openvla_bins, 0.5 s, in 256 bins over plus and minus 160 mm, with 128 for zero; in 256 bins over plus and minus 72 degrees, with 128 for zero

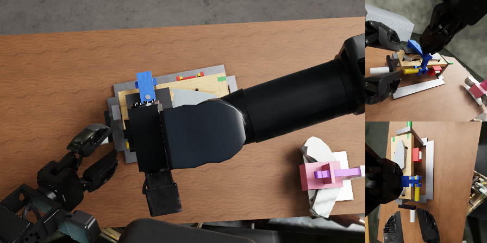R -58 8 868, -5 -5 100, -98 19 -4, 0. L -143 42 897, 57 -56 60, 11 78 62, 50. Camera 1266, 0 -20 -98

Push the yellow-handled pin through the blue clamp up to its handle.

128 128 128 128 128 128 0 140 143 134 119 132 128 153
